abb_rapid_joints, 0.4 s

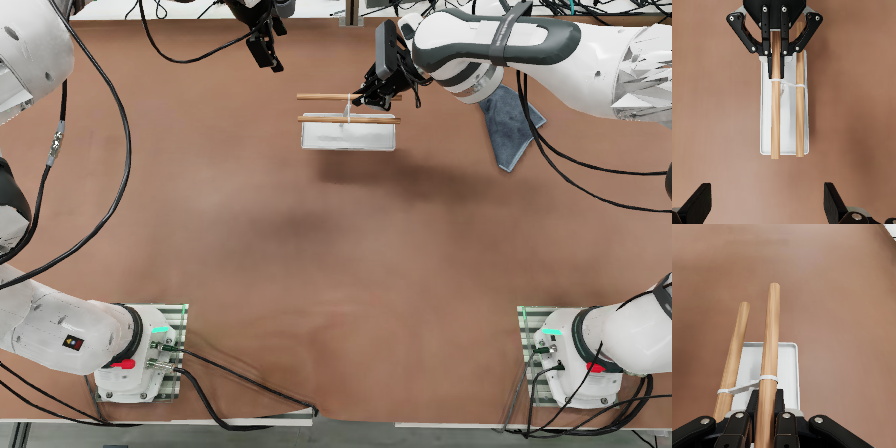R joints 16 22 25 -108 52 147 -93, 519 -10 241, 1 71 -70, 100 -2 0, 16. L joints -18 9 -12 -95 -12 110 64, 525 149 381, -1 -28 -96, -100 3 1, 88. Camera -54 27 1029, 32 2 -95, 1 -100 -1
T_ROB_R: MoveAbsJ [15.8,22.1,24.9,-108.5,51.5,147.4,-92.7], vmax, fine, tool0;
T_ROB_R: g_MoveTo 15.6;
T_ROB_L: MoveAbsJ [-18.4,8.7,-11.5,-95.3,-12.1,110.4,64.0], vmax, fine, tool0;
T_ROB_L: g_MoveTo 87.8;

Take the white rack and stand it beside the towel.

T_ROB_R: MoveAbsJ [15.8,22.1,25.0,-108.4,51.8,147.5,-92.7], vmax, fine, tool0;
T_ROB_R: g_MoveTo 0.3;
T_ROB_L: MoveAbsJ [-18.2,7.9,-11.6,-96.4,-12.3,111.3,64.2], vmax, fine, tool0;
T_ROB_L: g_MoveTo 88.2;
